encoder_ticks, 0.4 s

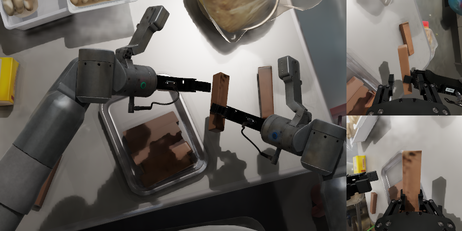R joints -12 13 -2 -105 80 55 -26, 399 -121 114, 52 56 -65, -16 -68 -72, 21. L joints -42 18 53 -76 -108 59 28, 441 -71 169, 5 -69 -72, -32 -69 64, 41. Camera 125 20 1210, 25 -4 -97, -14 -99 0
1916,2195,2029,848,2953,2672,1757,21,1567,2253,2652,1182,814,2723,2372,41

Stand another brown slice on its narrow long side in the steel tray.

1888,2175,2012,813,2990,2599,1710,17,1545,2268,2692,1181,789,2697,2355,41
